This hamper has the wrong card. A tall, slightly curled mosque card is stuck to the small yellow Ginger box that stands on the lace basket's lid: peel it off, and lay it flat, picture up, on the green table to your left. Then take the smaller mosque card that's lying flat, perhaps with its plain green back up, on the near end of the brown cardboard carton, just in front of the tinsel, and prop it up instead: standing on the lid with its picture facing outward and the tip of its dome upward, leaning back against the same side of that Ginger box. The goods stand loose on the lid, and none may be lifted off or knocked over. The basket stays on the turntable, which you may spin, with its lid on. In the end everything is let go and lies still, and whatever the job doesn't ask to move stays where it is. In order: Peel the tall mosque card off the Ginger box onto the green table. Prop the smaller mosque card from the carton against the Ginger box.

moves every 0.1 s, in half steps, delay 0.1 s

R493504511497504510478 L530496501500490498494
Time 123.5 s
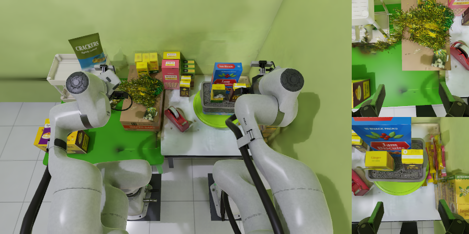C562 R581692382498588547600501501091e569648233 L429695379499589545600501499091e447648232

R486508525494506520478 L558492499500478498494
R479510536492508527481 L586490500500468496500
R476510548489510531470 L600486499500464496495
R475506554489512533478 L603484495500462496495
R475504558489512535481 L601482493500460496500
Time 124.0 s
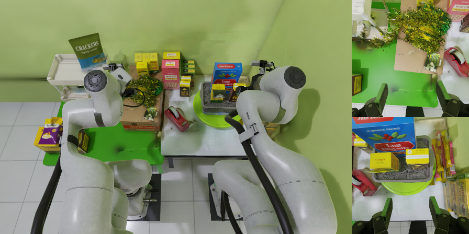C562 R579695385490589545599512498060e571645236 L440695380494589545599501512082e450648232

R475504560489512535470 L601478491501460494495
R477504560487512535478 L601474491501460494495
R477504558487512533480 L599474493501460494500
R477506558487512533481 L599476497501458494495
R477508560489514533490 L598478501499458494495
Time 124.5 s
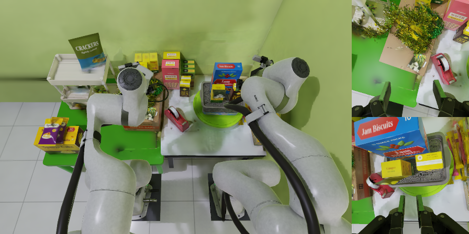C562 R574698392474588540594532491023e576636247 L459693379486589544594498535074e456649232

R477510558489514533491 L598482505498458496500
R477512558489514535495 L600484509496458496494
R477512558489514535495 L601486511497458494494
R477514558489512533495 L603486513497458494500
R479514558489512533495 L603488515497460492500
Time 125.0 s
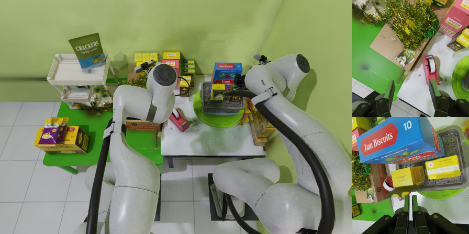C562 R569701400459584536585550481008e581630258 L476691379478589540583496556063e464647236

R479516558489512531495 L605490517495460492500
R481516559489512531500 L607490517495460490500
R481520555492510527500 L609492520491462487492
R482524549492508525500 L611494520489464483492
R480526542494506522500 L611496522488466481495
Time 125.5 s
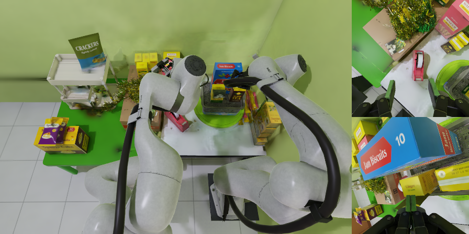C562 R565706407446577534572563471003e584626269 L494691381473590533568493573058e473643245

R487518535497504516490 L585494517489474485500
R488520527499502512497 L585496519487474485500
R486524521501502510498 L591498520487472483500
R482530517501502510500 L602500523488470481500
R487526513501502508500 L585498519489476485500
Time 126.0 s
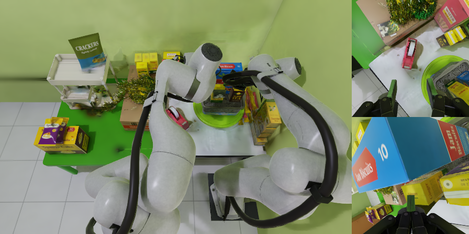C562 R561711410440573533565569466000e585625276 L509692385477594524554492583055e478638257

R491518509 L586498522487476485493
R497508508 L590498522487474483493
R499500508 L602500525488470481495
R501498508 L583498519489476485500
R501498508 L585498519489476485500
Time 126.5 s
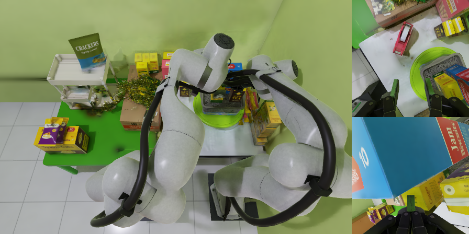C562 R560714411438572533563570465000e585624279 L524694389483597516541492591048e482635269

R499500506 L591496520487474483500
L600498523488470481500
L583496519489476485500
L582496521489474485492
L584496521487472483492
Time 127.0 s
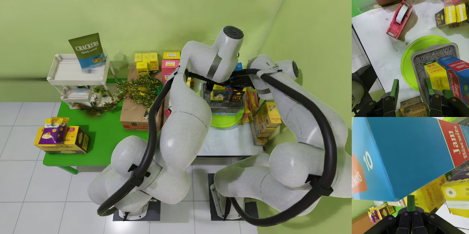C562 R560713412438571534562571466000e586624279 L538697393490599509527494596047e485634282

L588498524487472483495
L569494520491478487500
L548500524493482491500
L534504527494484495500
L528510529496486498500
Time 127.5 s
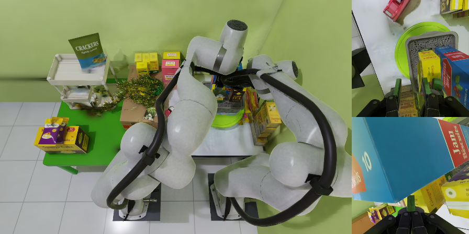C562 R560714412438571534562571466000e586624279 L549699397498600502514498599040e489635291

L522512528498488500500
L520510526498490500500
L518508524500490502500
L518508522500492502500
L516508521500492502500
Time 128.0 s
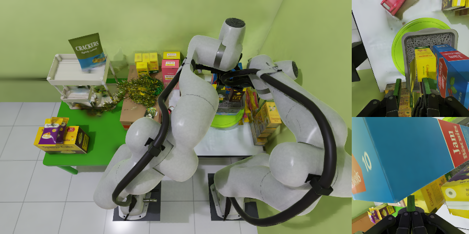C562 R560714412438571534562571466000e586624279 L552701400501600500509500600040e492637296

L516508521500492502500
L514506519502492504500
L513504515502494504500
L511500511502494504500
L511498509
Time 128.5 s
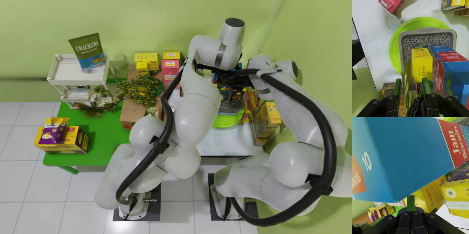C562 R560714412438571534562571466000e586624279 L553703403501600499506501600040e494638298

L509496507
L509496507
L507496507
L507498507
L505500507
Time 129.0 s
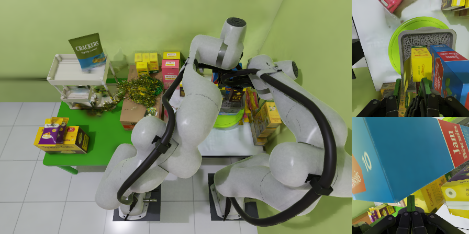C562 R560714412438571534562571466000e586624279 L554703403501600499505501600040e495639298

L504500504
hold
hold
hold
hold
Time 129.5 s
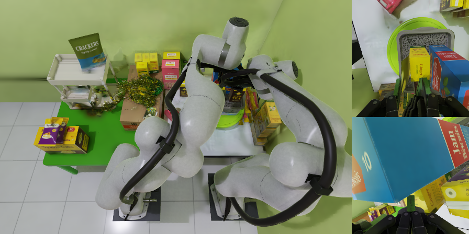C562 R560714412438571534562571466000e586624279 L554703404499600500504500600040e496641299

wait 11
L498502498
L498504498
L498504498
R502508500 L498528496
R502520500 L497550494
R500526498 L498564496500498500494
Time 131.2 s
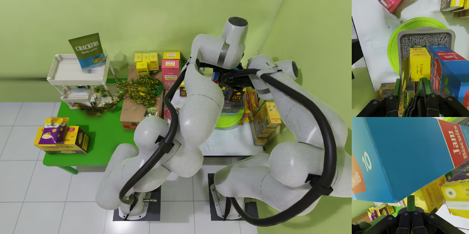C562 R560714412438571534562571466000e586624279 L554704404500600499504501600040e496640299

R500532498 L502568502502498498494
R500528496 L501554508504500500488
R501524494 L503540512506500501492
R498516496 L503524514508502501469
R498514496 L505516514508502501474
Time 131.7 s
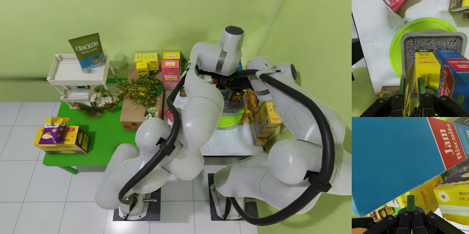C562 R560717411438571534562571466000e585624281 L553712401500600497502503600024e497641297

R498512496 L505512514508504501478
R498512496 L503510514506504501489
R498512496 L503510512506504501500
R498512498 L503510512506504501500
R498510498 L503510512506502501500
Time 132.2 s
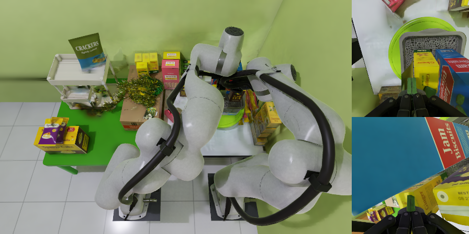C562 R560717411438571534562571466000e585624281 L553713402500600498502502600002e497641297

R498510498 L501510512
R498510498 L501510508
R498510496 L501510508
R498510496 L501510506
R498510496 L501510506
R498510496 L502510502510502501498
R498510496 L500510496518502502498
R498510496 L501510488526502500498
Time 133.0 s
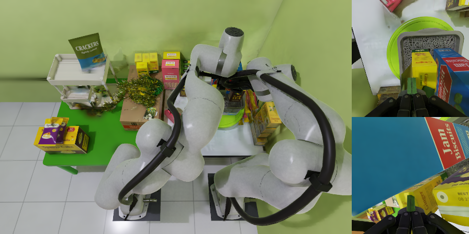C562 R560717411438570534562571467000e586624281 L554713403501600500502500600002e497641295

R498510496 L500512480530500501498
R498510496 L498510472524500502498
R496510496 L495508465518500504498
R496510496 L494508473510498503498
R496510496 L488502479504496502498
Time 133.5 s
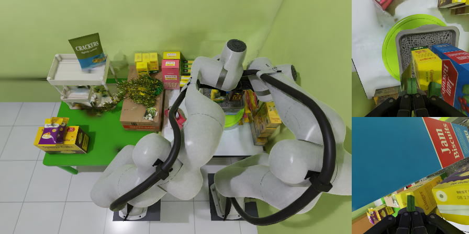C562 R560717411438570534562571467000e586624281 L555713398502599513505487599002e496640284

R496510496 L485498483500494502498
R496510496 L487494483496494502498
R496510496 L490494481496494502498
R496510496 L492494475494494501498
R496510496 L490496471492494503498
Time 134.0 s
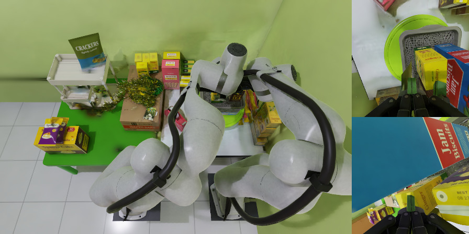C562 R560717411438570534562571467000e586624281 L555713395502599515505485599002e495640280

R498510496 L490496471490494503498
R498510496 L490496477492494503498
R498510496 L489496483492494501498
R498510496 L491496485494494501498
R498510496 L491496487494494501498
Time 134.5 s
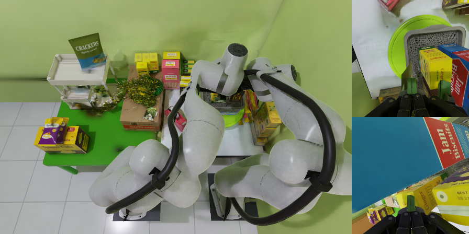C562 R560717411438570534562571467000e586624281 L554713393501599513505487599002e494640280

R498510496 L493498487494494501498
R498510496 L493498487494494501498
R498510496 L495496490496496502498
R498510496 L497496492
R498510496 L498496496
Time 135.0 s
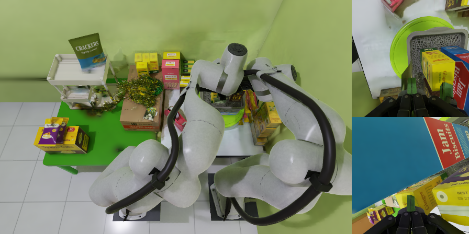C562 R560717411438570534562571467000e586624281 L554713392500599511503489599002e494640280

R498510496
R498510496
R498510496
R498510496
R498510496
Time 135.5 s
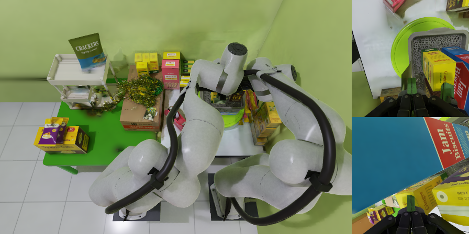C562 R560717411438570534562571467000e586624281 L553712391500599510503490599002e494640280

R498510496
R498510496
R498510496
R498504496 L475508492493510507498
R498498496 L445514481489518515498
R498494496 L437516480486522517498
R498488496 L424520477484528517498
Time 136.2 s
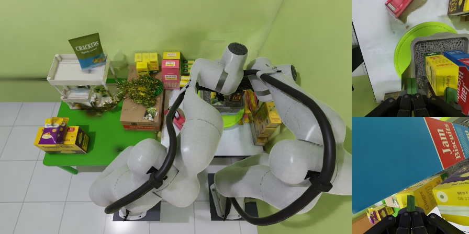C562 R560717411438570534562571467000e586624281 L550713390495600508506493600002e493639280

R500480496 L414524472482532519498
R500478496 L420524473482530517498
R508462495 L418526471480532518498
R519446494 L414526468480534518498
R521440494 L422524473482530517498
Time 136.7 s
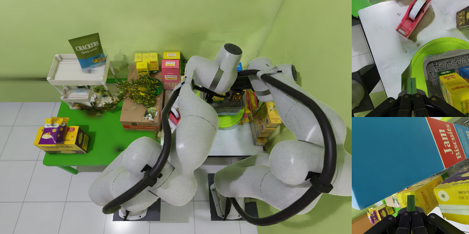C562 R560716411438570535562571467000e586624280 L536716386483599499522504598002e490637280

R531434485497498494500 L418526471482530519498
R536434473497498490500 L414528468480532518498
R537442471497498488500 L420526471482530517498
R540448459500496482500 L418530469480532518498
R545454450502494476500 L415532466480534518498
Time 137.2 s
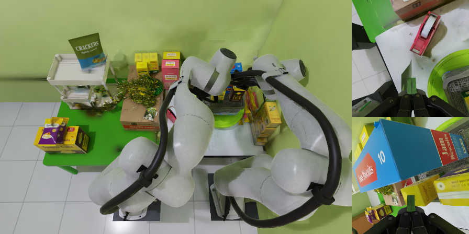C562 R566709410440572536565569470000e586625274 L521720381469595493535518592002e489636280

R541460447500494476500 L420530469482530517498
R543462442502494474500 L417534467480530518498
R544466436502494472500 L413536464480532518498
R542472435500494472500 L417534467480530518498
R542472433502496472500 L415538464480530518498
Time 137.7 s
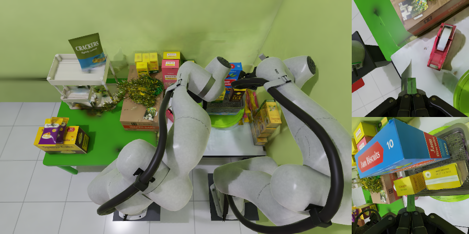C562 R573703404449578536577560478000e584628265 L507725376456589489546533582002e487635278

R546472432503496470500 L413540464478532518498
R544474436502496472500 L419538467479530516498
R546472434503496470500 L416542469479530516498
R548472432503496468500 L414544468477530516498
R546474436503496470500 L418544473479528514498
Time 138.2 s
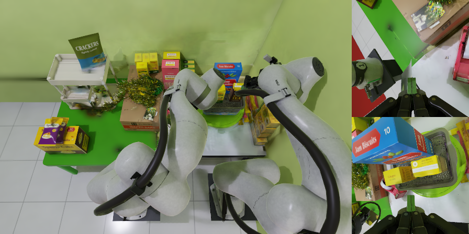C562 R580700396460584538586549484000e581632254 L493730370443581486553549569002e486635275

R548474434505496468500 L416550471479530514498
R550476434505494468500 L416554471477530514498
R552478434505494468500 L418554469479530514498
R552478432505494466500 L418556469477530516498
R554476432505494466500 L417558467477530516498
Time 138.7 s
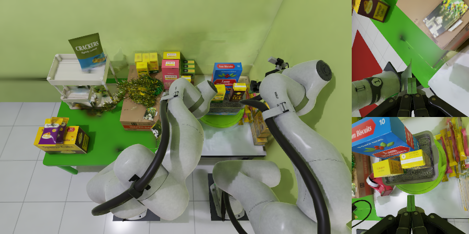C562 R587696388472587540593535490000e577638244 L478737364432572485555564554002e486635273

R552476434505494466500 L419558467477530516498
R554476434505494466500 L417560465477530516498
R554478432505494466500 L415560464475530516498
R554478432505494466500 L417560465475530516498
R554478432505496464500 L415560464475530516498
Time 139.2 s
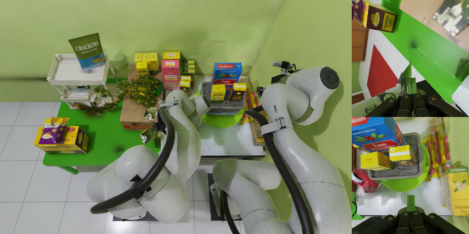C562 R595692380483588544598520497000e572645236 L465746358422561488554576536002e486636272

R554476432505496464500 L413560464475530516498
R554476432505496464500 L413558466475528516498
R543482446502498474500 L414564468472526518498
R530490456500502482500 L416570471472526518498
R521494468497504488500 L426566475475524516498
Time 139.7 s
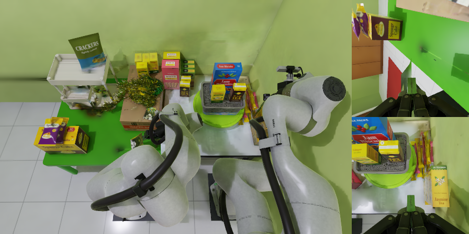C562 R602689372494587548600505503000e567653229 L451756351414550494548586517002e488638272

R518498475495504490500 L433576482479518510498
R520498478495504490500 L443582487483512509498
R520496480495504490500 L448580493487508507498
R518494481497504492500 L454574498491506507498
R511494487497504494500 L460568500493504505498
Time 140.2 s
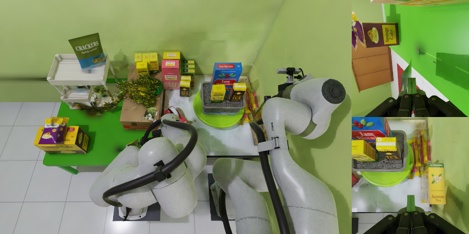C562 R603689370497588548600502503000e566655227 L444770348411545498545589504002e496642278

R507494493 L464560503495502506498
R502496498 L468552503495502506498
L473542506497502506498
L477536508495502506498
L479532508
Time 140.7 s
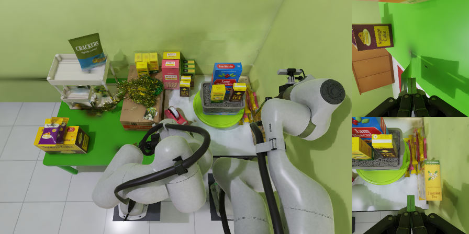C562 R604688368500588547600499501000e564656227 L440779347410543500543590502002e504649282

L481530506
L481524506
L482524504
L482526504
L482524504
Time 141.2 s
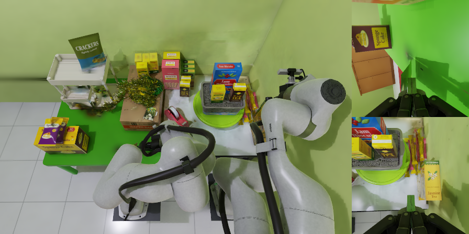C562 R604688368500588547600499501000e564656227 L440782348409542500542591501002e508653283

L482520504
L482516504
L482512504
L482512502
L482510502
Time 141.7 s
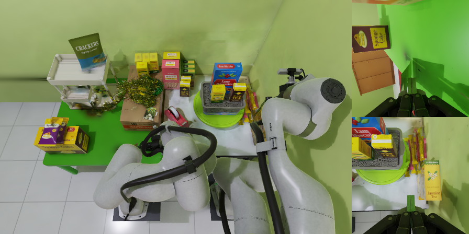C562 R604688369500589546600499501000e564655227 L440784348409542500542591501002e509655283

L484508503
L488506503
L494504503
hold
hold
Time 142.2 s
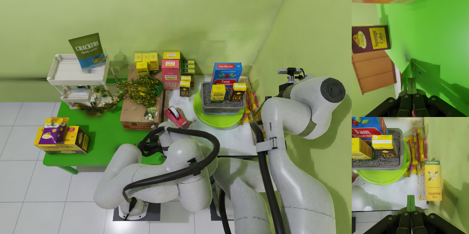C562 R604688369500589546600499501000e564655227 L437785348409541499541591500002e511658283

L504500498
L504500498
L504500496
L504500496
L504500496
L504500496
L504500496
L502500496
L502500496
L502500496
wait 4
